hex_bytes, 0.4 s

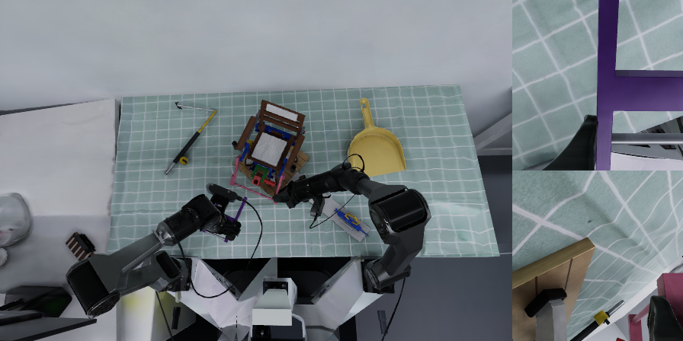R 7 984 221, -81 57 -10, -33 -60 -73, 14. L -166 925 128, -1 100 0, 91 1 -42, 79. Camera 1062, -6 95 30, 100 6 0

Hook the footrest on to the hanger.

80F7C08087FE8007FEFFF9018CB8D47C47F481C9B6
